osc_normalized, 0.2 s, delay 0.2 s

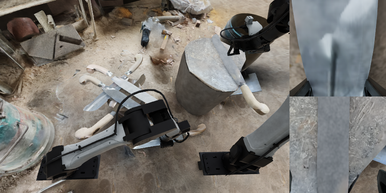R 446 -419 397, 37 -2 -93, 7 -100 5, 96. L 143 -95 9, 3 1 -100, -99 -14 -3, 60. Camera -23 45 820, 49 -4 -87, -3 -100 3

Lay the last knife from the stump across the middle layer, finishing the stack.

[0.000, 0.000, 0.000, 0.000, 0.000, 0.000, -0.99, 0.009, -0.031, 0.078, -0.015, -0.010, 0.010, 0.61]
